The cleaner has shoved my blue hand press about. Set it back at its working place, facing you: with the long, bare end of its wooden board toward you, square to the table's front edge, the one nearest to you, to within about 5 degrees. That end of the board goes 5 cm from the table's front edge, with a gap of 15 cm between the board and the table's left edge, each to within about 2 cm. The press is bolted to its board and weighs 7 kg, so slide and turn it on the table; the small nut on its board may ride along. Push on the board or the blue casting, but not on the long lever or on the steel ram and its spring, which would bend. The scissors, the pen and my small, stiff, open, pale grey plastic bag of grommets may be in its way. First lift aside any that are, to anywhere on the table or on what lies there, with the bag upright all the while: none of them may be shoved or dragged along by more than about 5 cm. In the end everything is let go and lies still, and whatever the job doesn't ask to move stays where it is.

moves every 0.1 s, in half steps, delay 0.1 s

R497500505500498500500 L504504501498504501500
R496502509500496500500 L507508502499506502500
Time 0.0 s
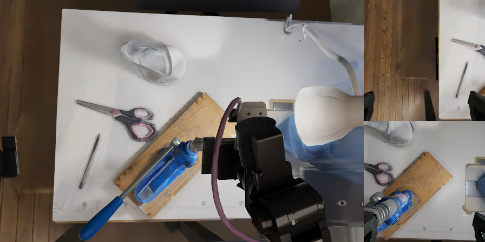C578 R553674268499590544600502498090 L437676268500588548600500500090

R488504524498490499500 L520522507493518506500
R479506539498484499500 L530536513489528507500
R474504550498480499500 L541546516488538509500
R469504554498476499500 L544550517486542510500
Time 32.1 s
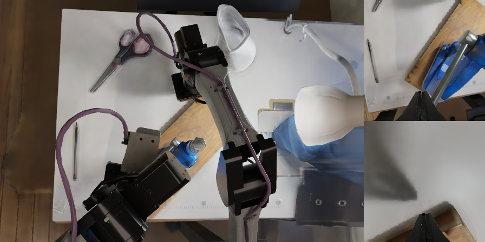C578 R546742307509600497598492519000 L504686256509592538598498482000

R511530495494502502500 L541468435518506491500
R509530494494502500500 L530484440518502491500
R506528492494500500500 L523498440519502493500
R500524492 L519518445517502493500
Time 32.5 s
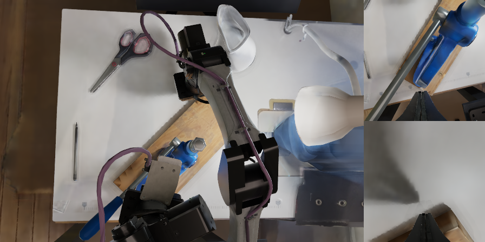C578 R547743307508600497598493518000 L511687245509590543597502476000

R500516494 L515528457517502493500
R499506498 L512530468517502493500
L516534475519504495500
L520538482522506496500
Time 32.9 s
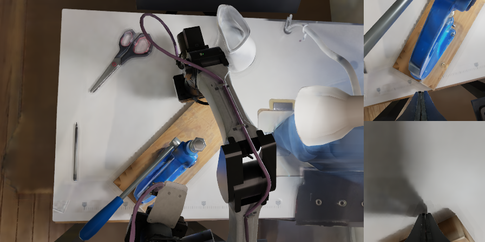C578 R547745306508600495598493518000 L512698237504588547596510472000

L521546486522506498500
L524552498524508504500
L529558507527510509500
L527540509522508506500
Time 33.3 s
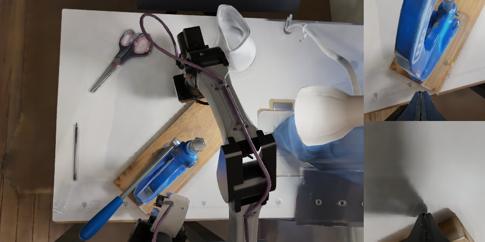C578 R547745306508600495598493519000 L513709234500584555593520470000

L528530513524510506500
L527520518524510506500
L524520519525510508500
L518514514520510507500
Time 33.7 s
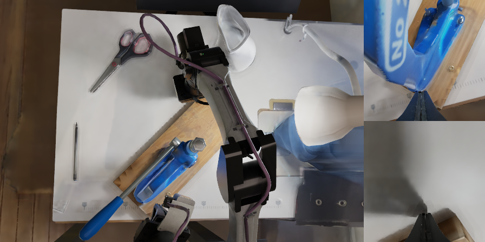C578 R547745306508600495598493519000 L515718236494578563590531469000

L518504514518510506500
L516498512518510506500
L515498510516510506500
L512500507515510509500
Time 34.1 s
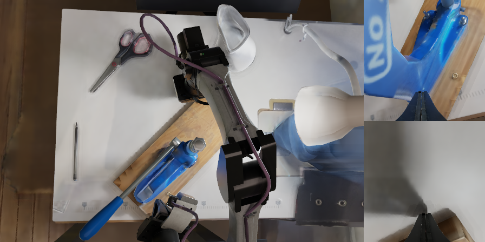C578 R547745306508600495598493519000 L516722238492572569587539470000

L512498507512508507500
L510498508512508507500
L508498508512508507500
L507494504510508506500
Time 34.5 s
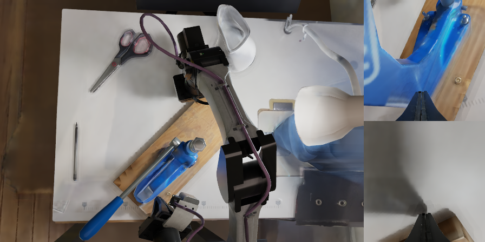C578 R547745307508600495598493519000 L516725239489568573585544471000

L509490502507508504500
L510486499506506500500
L510486499504506501500
L510486497504506499500
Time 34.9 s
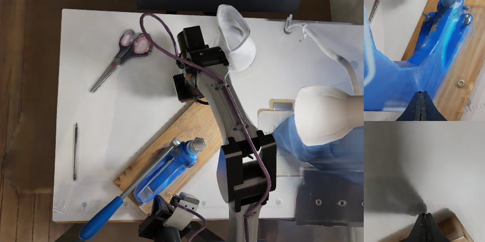C578 R547745307508600495598493519000 L516726240488566575584547472000

L510486497502506499500
L508486498
L506488498
L506488498
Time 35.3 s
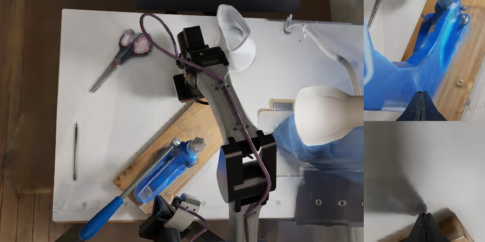C578 R547745306508600495598493519000 L516725240489565575582548470000

L506488498
L504490501
L504490501
L504490501
